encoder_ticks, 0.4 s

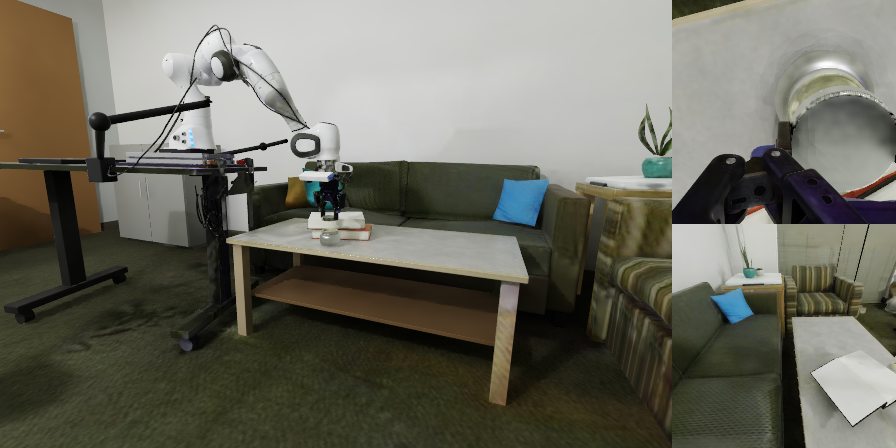R joints -30 80 20 -76 -38 151 -59, 636 -127 110, 0 1 -100, -91 42 0, 63. Camera 970 -1332 329, -24 95 -19, 97 25 0
1707,2956,2276,1179,1613,3762,1382,63

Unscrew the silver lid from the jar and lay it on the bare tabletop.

1705,2926,2272,1145,1610,3766,1388,23
